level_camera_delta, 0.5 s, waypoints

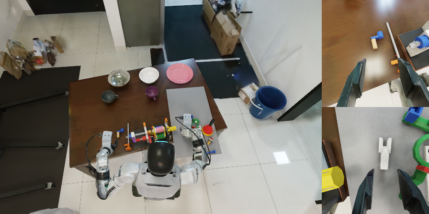R 171 1172 522, 4 86 51, 100 0 -8, 37. L -287 1085 408, 11 62 78, 99 -1 -13, 49. Camera 1235, 0 86 51, 100 0 0

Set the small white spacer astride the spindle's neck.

R501542517499502501499 L500500500500500500501
